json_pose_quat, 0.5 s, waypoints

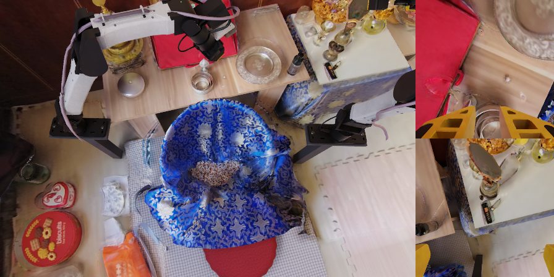R 278 -510 305, 46 0 -89, 0 -100 0, 94. L 245 -22 136, 29 -34 -90, -76 -64 0, 18. Camera -298 -14 816, 32 1 -95, 3 -100 0
{"right": {"position": [0.278, -0.510, 0.305], "rotation": [0.001, 0.972, -0.002, 0.235], "gripper": 0.094}, "left": {"position": [0.245, -0.022, 0.136], "rotation": [0.095, 0.883, -0.411, 0.208], "gripper": 0.018}}

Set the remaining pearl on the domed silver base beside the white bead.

{"left": {"position": [0.233, -0.059, 0.087], "rotation": [0.078, 0.887, -0.412, 0.196]}}
